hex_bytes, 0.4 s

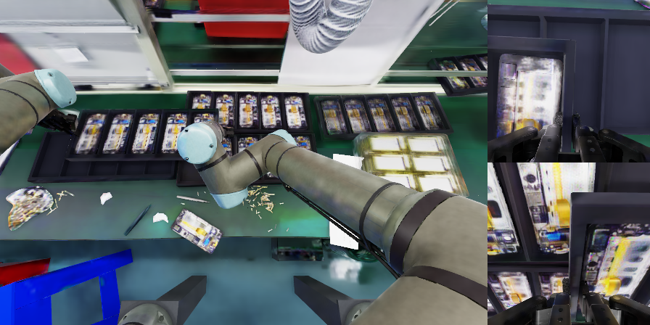R -92 614 354, -2 82 58, -100 -1 -2, 12. L -570 614 346, 0 100 0, -100 0 -1, 13. Camera 699, 0 93 36, 100 0 0

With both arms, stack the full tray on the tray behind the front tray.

6C93658D68247FB816FEC64B3638057FE803821FEC
